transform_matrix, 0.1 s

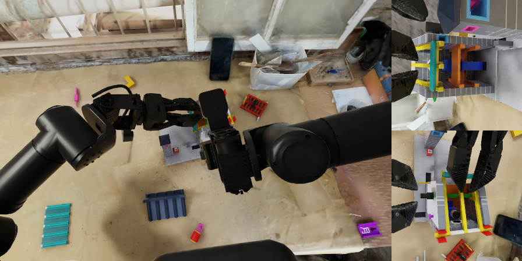R 372 -49 151, 47 1 -88, 17 -98 8, 20. L 461 -18 168, 16 -89 -42, 98 18 0, 17. Camera 164 16 718, 40 -3 -91, -7 -100 0
right matrix: 0.866 0.174 0.468 0.372 0.193 -0.981 0.007 -0.049 0.461 0.084 -0.883 0.151; gripper: 0.020
left matrix: -0.076 0.984 0.164 0.461 0.411 0.181 -0.893 -0.018 -0.908 0.000 -0.418 0.168; gripper: 0.017

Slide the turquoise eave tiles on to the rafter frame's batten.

right matrix: 0.863 0.173 0.475 0.368 0.193 -0.981 0.009 -0.049 0.468 0.084 -0.880 0.163
left matrix: -0.077 0.983 0.164 0.459 0.412 0.181 -0.893 -0.009 -0.908 -0.001 -0.419 0.171; gripper: 0.018
